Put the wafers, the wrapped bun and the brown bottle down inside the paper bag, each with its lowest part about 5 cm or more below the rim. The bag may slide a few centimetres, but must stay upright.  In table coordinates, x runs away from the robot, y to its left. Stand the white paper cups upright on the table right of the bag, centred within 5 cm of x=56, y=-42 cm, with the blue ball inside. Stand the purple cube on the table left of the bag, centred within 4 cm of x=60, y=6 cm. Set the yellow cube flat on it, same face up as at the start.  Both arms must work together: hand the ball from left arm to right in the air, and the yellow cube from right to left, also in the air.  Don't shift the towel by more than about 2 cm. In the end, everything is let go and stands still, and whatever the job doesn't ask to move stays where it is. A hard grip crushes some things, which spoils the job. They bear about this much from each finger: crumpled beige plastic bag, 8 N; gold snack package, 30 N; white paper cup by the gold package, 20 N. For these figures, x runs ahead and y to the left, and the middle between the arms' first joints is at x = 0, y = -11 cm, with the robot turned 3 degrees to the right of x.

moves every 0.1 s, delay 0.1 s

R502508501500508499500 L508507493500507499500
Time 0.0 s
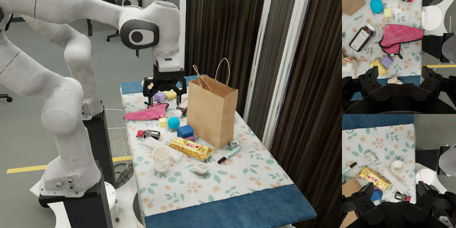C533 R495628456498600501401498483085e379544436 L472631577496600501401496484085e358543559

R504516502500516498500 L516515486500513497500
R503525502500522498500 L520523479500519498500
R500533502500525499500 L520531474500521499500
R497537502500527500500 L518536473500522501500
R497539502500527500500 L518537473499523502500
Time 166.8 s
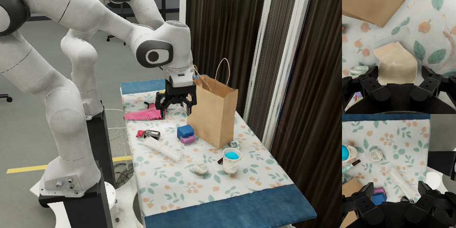C533 R505643461500600500403500477085e396538431 L528697567518598493402518505084e440556589

L510519497
L507518498499500502500
L506516498
L506516498
L506515498
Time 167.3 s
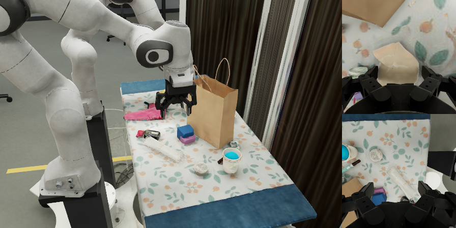C533 R505643461500600500403500477085e396538431 L529699567518598493402518505084e442557589

L507515498
L507515498
L507515498
L506514498
L504511499
L502506499
hold
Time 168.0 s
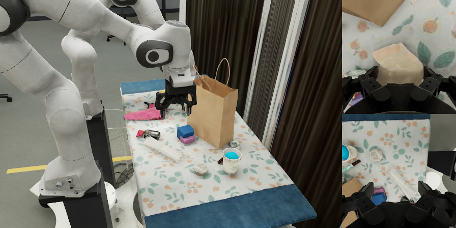C533 R505643461500600500403500477085e396538431 L530702566517598492402517505085e444560590

L500498501
L499497501
L499497501
L499498501
L499498501
L499498501
L499498501
L499498501
L499498501
L499498501
L499498501
L499498501
L499498501
L499498501
L499498501
L498498501
L498499500
L498499500
L498499499
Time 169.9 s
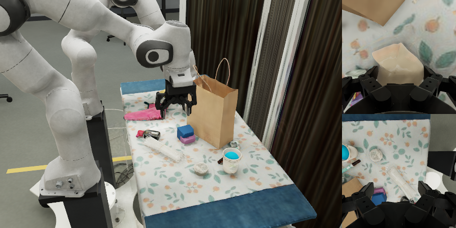C533 R505643461500600500403500477085e396538431 L531702567517598492402517504085e445560590

L498499499
L498499499500500500491
L498500499500500500491
L499500499500500500492
L498501499
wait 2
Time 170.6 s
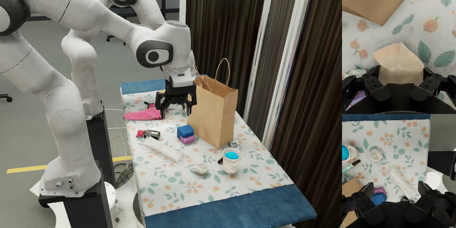C533 R505643461500600500403500477085e396538431 L530702567516598492402517505076e444560590

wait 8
L501498499
L501496499
L501496500
L501496500
L500496500
L500496500
L500496500
L500497500
L500497499
L500498499
L500498499
hold
hold
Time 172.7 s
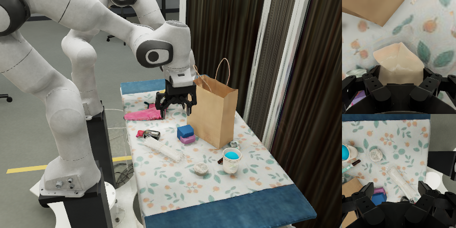C533 R505643461500600500403500477085e396538431 L530701567517598493402517505076e444559589

hold
hold
hold
hold
hold
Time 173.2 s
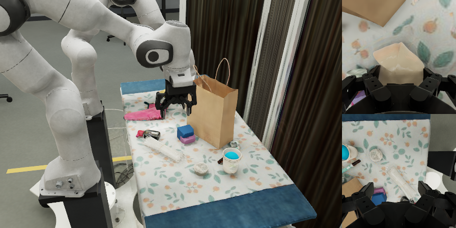C533 R505643461500600500403500477085e396538431 L530701567517598492402517504076e444559590

hold
hold
hold
hold
hold
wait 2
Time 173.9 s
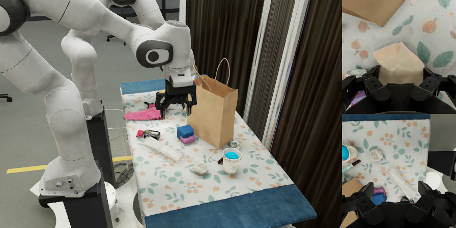C533 R505643461500600500403500477085e396538431 L530701567517598492402517504076e443559590

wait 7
L499496501
L497492502500500501500
L495488502
L492485503501500501500
L488481502
L485478501
L485474500
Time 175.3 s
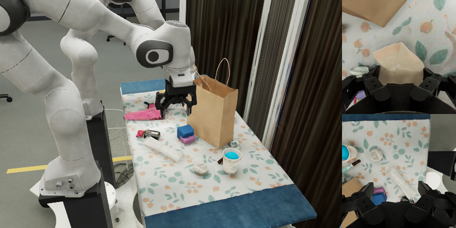C533 R505643461500600500403500477085e396538431 L529697567515599492401516504076e440556590

L487472499500500498500
L490479500
L493488501
L495495501
L498499500
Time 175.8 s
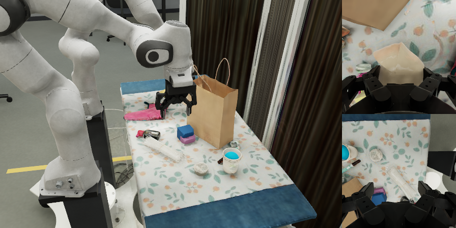C533 R505643461500600500403500477085e396538431 L526689567516598493402517505076e434551587

hold
hold
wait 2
L496479498503506503500
L490457496507513507500
L485438497511519510500
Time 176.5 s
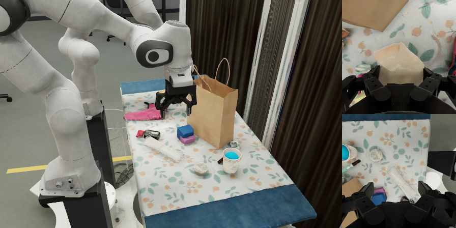C533 R505643461500600500403500477085e396538431 L525687566515599492401515508076e431549586

L485425500514521511500
L486419501516522511500
L488417500516522511500
L494416499515521511500
L500415497514520510500
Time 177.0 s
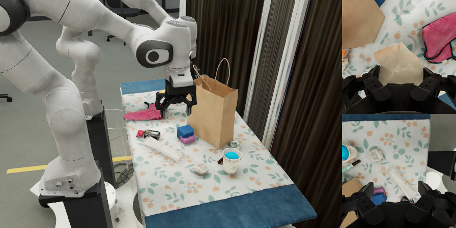C533 R505643461500600500403500477085e396538431 L519662563499600504407497536076e418540571

L506415495512520510500
L510415492511520510500
L515424485510519510500
L521432481510518509500
L525452479509515507500
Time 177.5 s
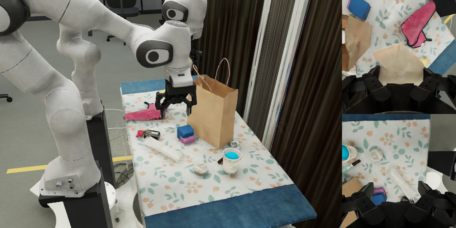C533 R505643461500600500403500477085e396538431 L518632558488597521422478558076e412538561

L530470476507512506500
L535488473504509505500
L539500470503507505500
L541505467503505505500
L536507475502502504500
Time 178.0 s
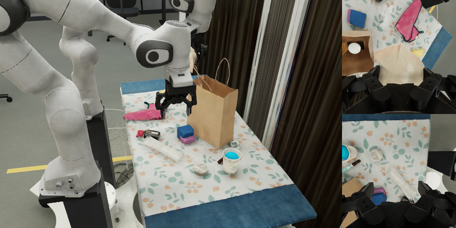C533 R505643461500600500403500477085e396538431 L523620546487594533436467570076e420541565

L537507475503501503500
L537506478504501502500
L537503479506501502500
L534503480506500501500
L530504487505499501500
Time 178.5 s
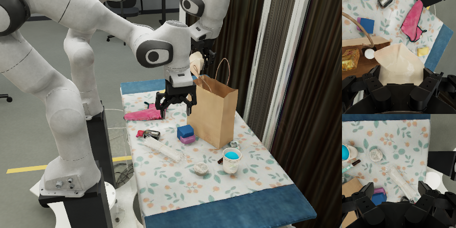C533 R505643461500600500403500477085e396538431 L531620533485592535445462575076e436549568

L528506492504498500500
L527506497504497499500
L526505499505497498500
L524505500505497498500
L522505500505497498500
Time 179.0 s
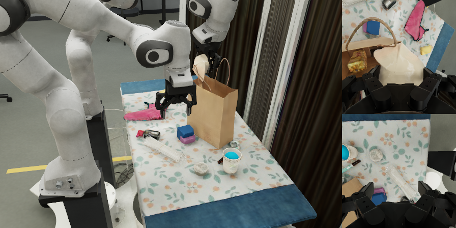C533 R505643461500600500403500477085e396538431 L535620526484592536448461576076e444554565

L521506501505497498500
L521506502505497498500
L521506502505497498500
L519506505505497498500
L518507507505497498500
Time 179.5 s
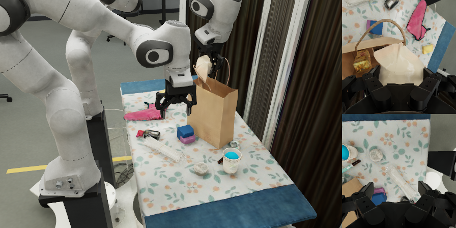C533 R505643461500600500403500477085e396538431 L537620523485592536449461577076e447557563

L516507509505496498500
L516506511505496498500
L515506511505496498500
L515506511505496498500
L513506507504497498500
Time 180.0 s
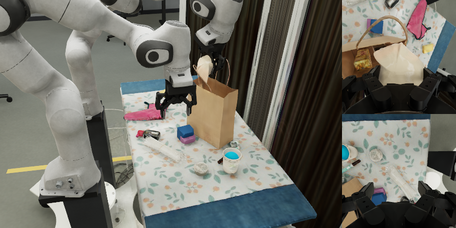C533 R505643461500600500403500477085e396538431 L539620523485592537449461576076e448558562

L509505504503497499500
L505502501
L502499500
L500496500
L499496501
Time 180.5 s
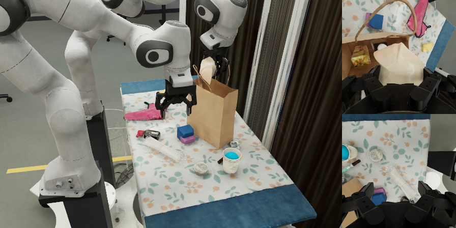C533 R505643461500600500403500477085e396538431 L542623524485591540446459574076e451561561

L499497502
L498498502
L498498502
L498498502
L498498502
L498499502
L498499502
L498499502
L498499502
L498500502
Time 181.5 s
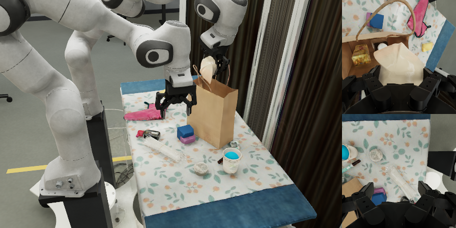C533 R505643461500600500403500477085e396538431 L542622524485591539446459573076e451561560

L498501502
L499501502
hold
hold
hold
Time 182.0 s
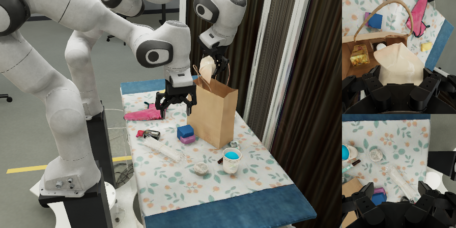C533 R505643461500600500403500477085e396538431 L541622525485590540446458573076e451561561

hold
L501500498
L501500498
L503510496498501499500
L506519494497501498500
L505527496
L502532498
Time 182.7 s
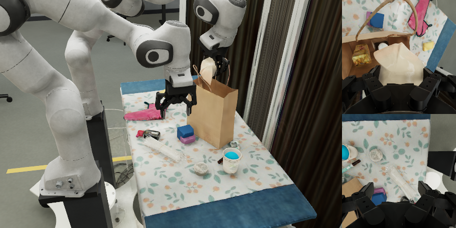C533 R505643461500600500403500477085e396538431 L543624524487591539447460574076e451561561

L500534499
L499534498
L499533496
L500533495
L501534494
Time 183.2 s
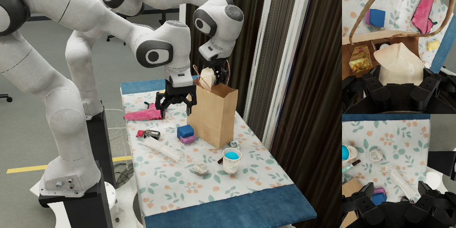C533 R505643461500600500403500477085e396538431 L543635525487591540448460575076e451561563

L502535494499497499500
L502536493498497499500
L503537493498497499500
L504534493
L504531494
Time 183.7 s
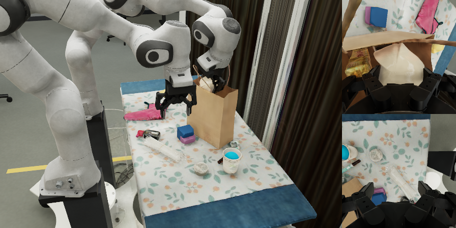C533 R505643461500600500403500477085e396538431 L542646525487591539448460575076e452562564

L505527494
L505524493
L505522493
L505521493
L506518493
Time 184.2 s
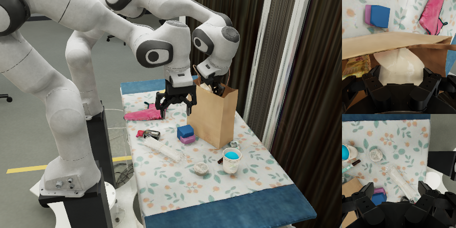C533 R505643461500600500403500477085e396538431 L542653526487591539448460575076e453563564

L506517493
L506516492
L506517492
L506515492
L504513494501498500500
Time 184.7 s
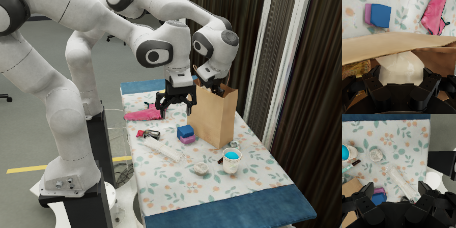C533 R505643461500600500403500477085e396538431 L542657526487591539448460575076e454564564

L502510496
L502508495
L502508495
L502507494
L502507494
L503507494
L503507494
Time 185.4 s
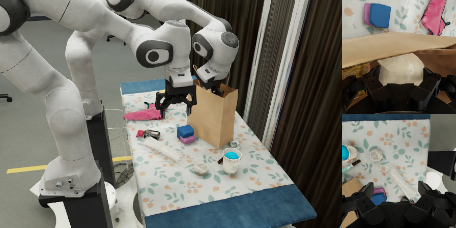C533 R505643461500600500403500477085e396538431 L541658526486591539448460575076e454565565

L503507494
L502506495
L502505496
L501504496
L501503497
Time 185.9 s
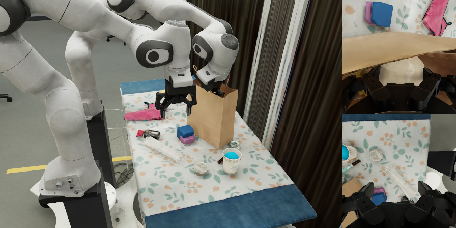C533 R505643461500600500403500477085e396538431 L542659525487591540446460574076e455566564

L500501498
hold
hold
hold
hold
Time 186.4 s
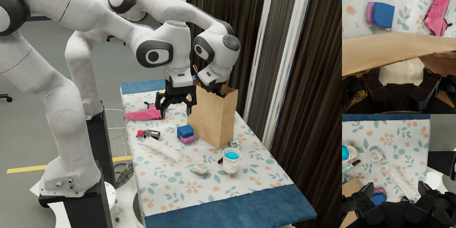C533 R505643461500600500403500477085e396538431 L542660525486591539446460574076e456567564

hold
hold
hold
L499499500500500501509
L499499501500500501509
L500499501500500500508
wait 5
L500494501500500500500
L498488501501500501500
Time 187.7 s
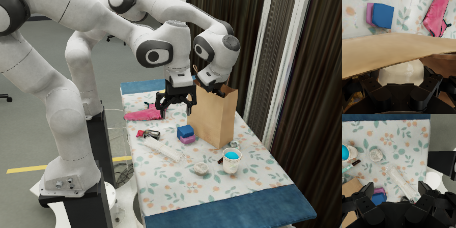C533 R505643461500600500403500477085e396538431 L542660525485591540446459574085e456567564

L496483500
L494480500
L494478499
L493476499
L494460501501500502500
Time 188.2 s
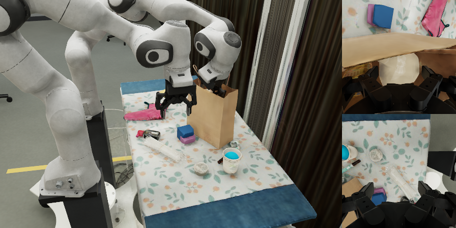C533 R505643461500600500403500477085e396538431 L542656524485591540446459573085e456566563

L496445502
L499441500500501501500
L501444496498502500500
L498462494
L495479494498502502500
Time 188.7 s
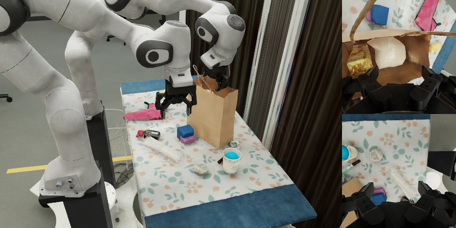C533 R505643461500600500403500477085e396538431 L545640525487590541445459573085e454564562

L492491495498501503500
L491497496498501503500
L491498497499501503500
L491497497499501503500
L493497499
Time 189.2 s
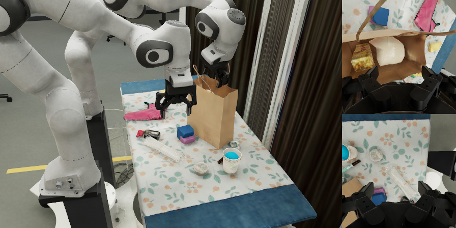C533 R505643461500600500403500477085e396538431 L544637524487591540445460573085e453563561

L495496500
L497495502
L498496502
L499497502
hold
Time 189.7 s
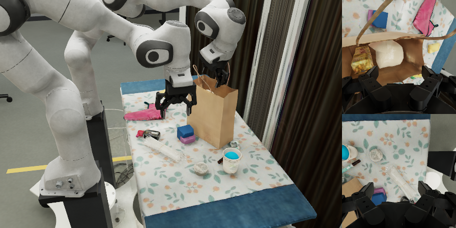C533 R505643461500600500403500477085e396538431 L543636523485591539446459574085e452562560

L499502501
L499503500
L499503500
hold
hold
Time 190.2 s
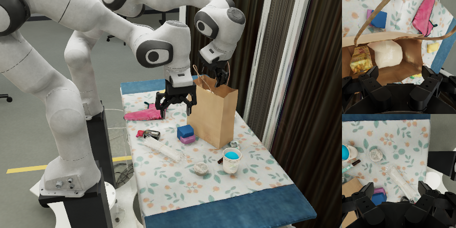C533 R505643461500600500403500477085e396538431 L543636524485590540447459574085e452562560

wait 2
L504478498496500496500
L506456496492501493500
L506435497490502490500
L504422500489503489500
L498429510489503489500
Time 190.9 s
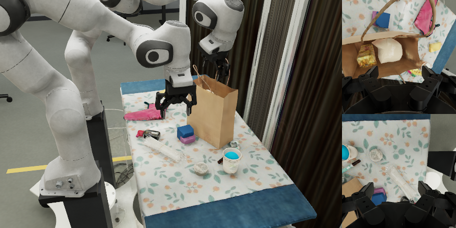C533 R505643461500600500403500477085e396538431 L544625523491593534445466576085e447557561

L493442518489503489500
L487466530490503490500
L482485540491502490500
L478497543493502491500
L480502535497501493500
